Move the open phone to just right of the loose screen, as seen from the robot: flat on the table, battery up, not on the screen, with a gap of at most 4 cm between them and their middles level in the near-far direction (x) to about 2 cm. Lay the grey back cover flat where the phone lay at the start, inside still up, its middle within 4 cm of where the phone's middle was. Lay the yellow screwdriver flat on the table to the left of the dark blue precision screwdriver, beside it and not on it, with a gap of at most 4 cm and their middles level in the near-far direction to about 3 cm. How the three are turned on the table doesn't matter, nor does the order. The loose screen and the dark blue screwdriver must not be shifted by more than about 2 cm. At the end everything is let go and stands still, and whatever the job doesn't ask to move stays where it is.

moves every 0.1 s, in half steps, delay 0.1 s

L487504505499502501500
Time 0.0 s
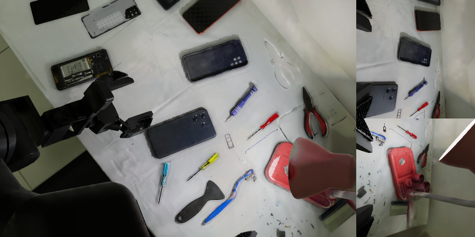C581 R555719216556555562573501432083e460653122 L483725301570560540550499414082e372652234

L475508510497502506500
L447518522496504513500e465474547
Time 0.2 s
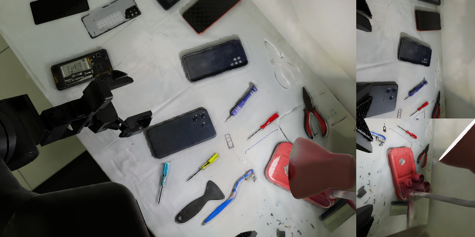C581 R555719216556555562573501432083e460653122 L481726302569561539550499413082e371651236

L428522528494508516500e457464561
L401528542492512523500
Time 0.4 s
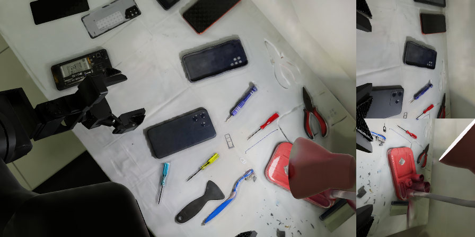C581 R555719216556555562573501432083e460653122 L475728305567565535547499412082e367648241

L386534547490512526500
L380534553493512526500
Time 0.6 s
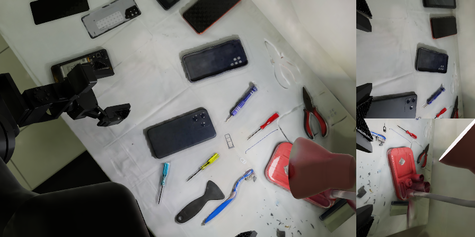C581 R555719216556555562573501432083e460653122 L467731308564571530544499410082e365645245

L380534553493510526500
L387532549493510526500
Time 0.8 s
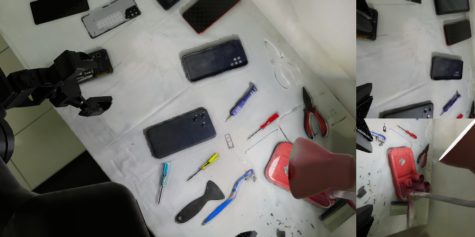C581 R555719216556555562573501432083e460653122 L455734313559577525540499408082e362641250

L396528545492510523500
L415522536494508519500
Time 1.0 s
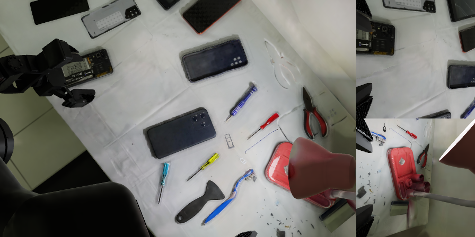C581 R555719216556555562573501432083e460653122 L442738318552583520536500407082e360637255

L429520530495506517500
L454514517495504512500
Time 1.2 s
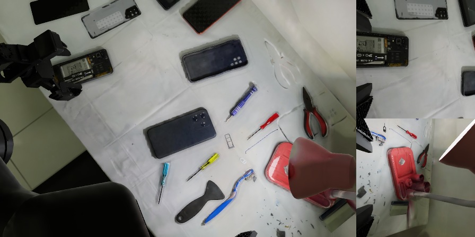C581 R555719216556555562573501432083e460653122 L436739321548586518534500406082e359636258

L469508513496502507500
L485504505
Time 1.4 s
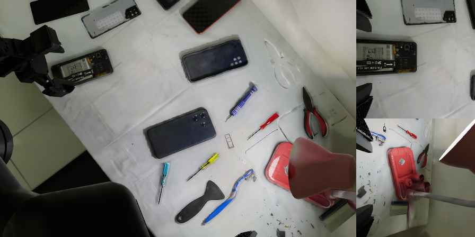C581 R555719216556555562573501432083e460653122 L432741323545588516533500406082e359635260

L493502502
hold
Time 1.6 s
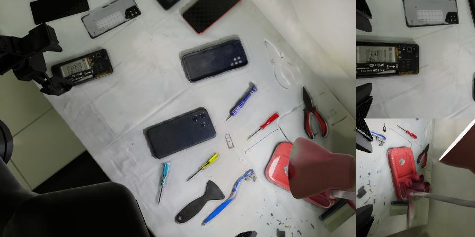C581 R555719216556555562573501432083e460653122 L431741323545588515533500406082e358635261

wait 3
L507512498
L516524501
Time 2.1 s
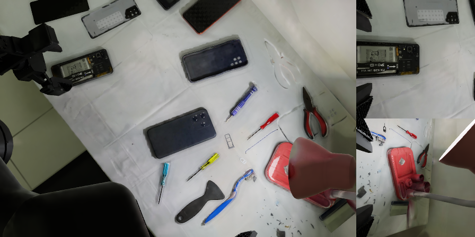C581 R555719216556555562573501432083e460653122 L431742323544588515533500406082e359635262

L524536503501498499500
L528540504
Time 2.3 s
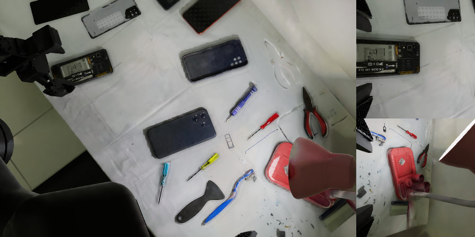C581 R555719216556555562573501432083e460653122 L433745323544588516534500406082e360638263

L527536503
L523528508
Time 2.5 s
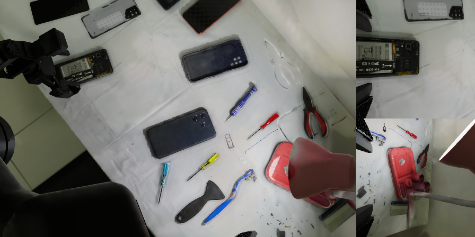C581 R555719216556555562573501432083e460653122 L436749323544588516534500406082e361641264

L516518506
L512512505
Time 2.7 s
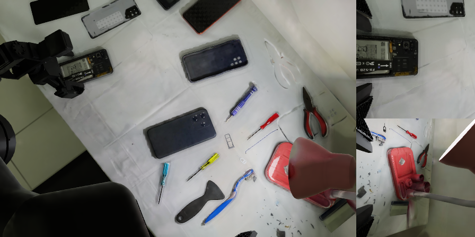C581 R555719216556555562573501432083e460653122 L437751323544588516534499406082e362642265

L507506504
L504502504
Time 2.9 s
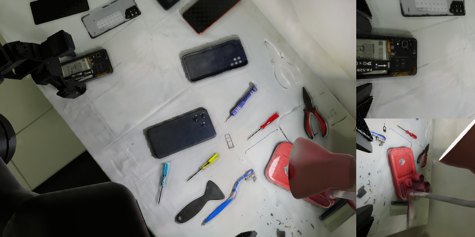C581 R555719216556555562573501432082e460653122 L438752323545588515534499406082e362643265

L502500504
hold
